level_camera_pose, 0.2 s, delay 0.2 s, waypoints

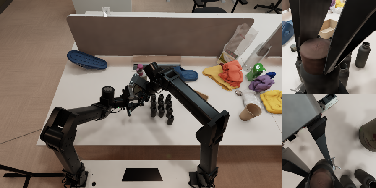R 12 671 450, -45 87 20, 40 0 92, 23. L 6 723 448, 94 22 24, 26 -3 -97, 31. Camera 863, 1 82 57, 100 -2 0
R503668363455587520540500592023 L501681362594522524526497403031

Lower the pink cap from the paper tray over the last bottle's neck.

R503668363457587526552500585000 L501680363594521525526499404000
